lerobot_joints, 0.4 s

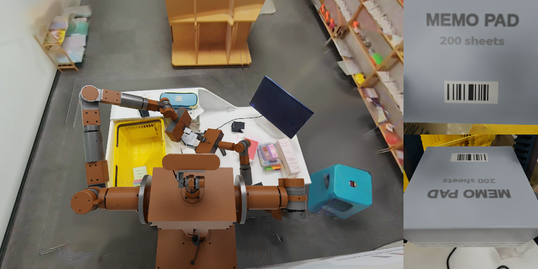R joints 108 -96 -101 -110 42 84 -38, 380 14 257, 39 79 -48, 90 -44 -1, 75. L joints -24 82 32 -101 -127 45 45, 397 48 260, -14 -31 -94, -90 43 0, 74. Camera -176 -23 1370, 47 -1 -88, -1 -100 1
{"right_j1.pos": 108.3, "right_j2.pos": -96.2, "right_j3.pos": -100.8, "right_j4.pos": -110.0, "right_j5.pos": 42.1, "right_j6.pos": 84.5, "right_j7.pos": -38.4, "right_grip.pos": 85, "left_j1.pos": -23.6, "left_j2.pos": 82.0, "left_j3.pos": 31.5, "left_j4.pos": -100.6, "left_j5.pos": -126.7, "left_j6.pos": 44.8, "left_j7.pos": 44.7, "left_grip.pos": 85}

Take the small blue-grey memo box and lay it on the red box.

{"right_j1.pos": 108.4, "right_j2.pos": -96.2, "right_j3.pos": -100.8, "right_j4.pos": -110.1, "right_j5.pos": 42.2, "right_j6.pos": 84.5, "right_j7.pos": -38.3, "right_grip.pos": 38, "left_j1.pos": -23.9, "left_j2.pos": 81.6, "left_j3.pos": 31.1, "left_j4.pos": -100.7, "left_j5.pos": -127.1, "left_j6.pos": 45.5, "left_j7.pos": 45.0, "left_grip.pos": 100}
